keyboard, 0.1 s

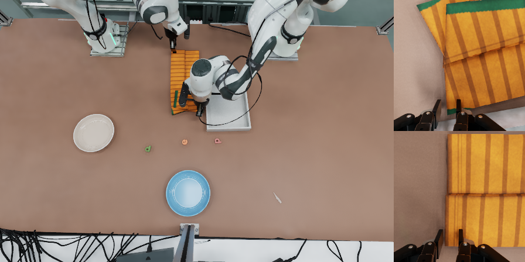R -124 910 813, 0 100 -1, 1 -1 -100, 26. L 26 909 419, 0 100 0, 18 0 98, 26. Camera 930, 1 95 32, 100 -1 0

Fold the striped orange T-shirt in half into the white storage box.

R> x26 L> x26
